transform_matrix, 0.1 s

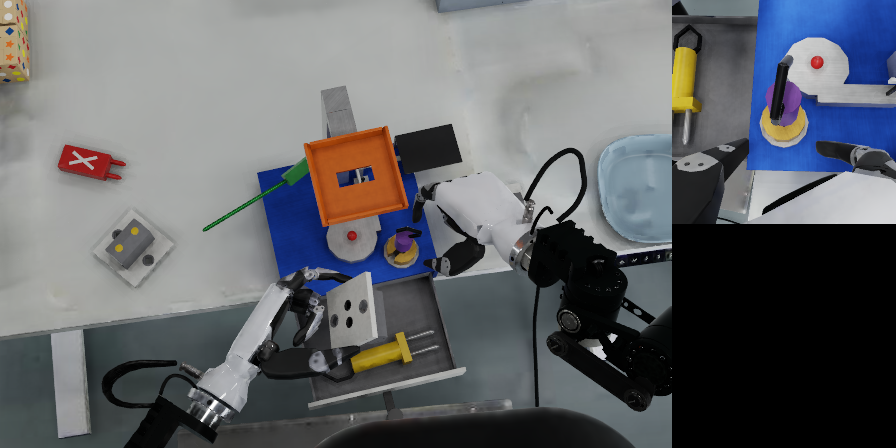R 400 -82 79, -13 62 -77, 98 20 0, 47, tips -15 111 193, -15 183 201, -26 128 150, -48 134 144, -69 139 137. L 301 12 155, 9 -92 38, 99 5 -11, 71, tips 57 111 194, 58 201 201, 60 136 146, 80 139 136, 101 145 128. Camera 95 35 1181, 29 -1 -96, -5 -100 0
right matrix: -0.153 0.979 -0.131 0.400 0.754 0.202 0.625 -0.082 0.639 -0.003 -0.770 0.079; gripper: 0.047; thumb: -0.015 0.111 0.193; index: -0.015 0.183 0.201; middle: -0.026 0.128 0.150; ring: -0.048 0.134 0.144; little: -0.069 0.139 0.137
left matrix: -0.086 0.993 0.085 0.301 -0.391 0.045 -0.919 0.012 -0.916 -0.112 0.384 0.155; gripper: 0.071; thumb: 0.057 0.111 0.194; index: 0.058 0.201 0.201; middle: 0.060 0.136 0.146; ring: 0.080 0.139 0.136; little: 0.101 0.145 0.128

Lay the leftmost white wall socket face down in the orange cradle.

right matrix: -0.154 0.979 -0.131 0.400 0.754 0.202 0.625 -0.082 0.638 -0.002 -0.770 0.078; gripper: 0.053
left matrix: -0.088 0.991 0.096 0.301 -0.406 0.053 -0.912 0.009 -0.910 -0.119 0.398 0.155; gripper: 0.054; thumb: 0.057 0.110 0.194
